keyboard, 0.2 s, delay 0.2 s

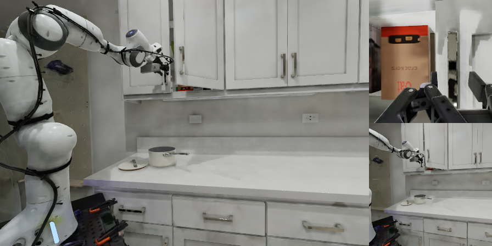R -136 -311 1065, 36 37 86, -92 -1 39, 43. Camera 342, 0 4 100, 100 2 0

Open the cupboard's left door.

> r1 w1
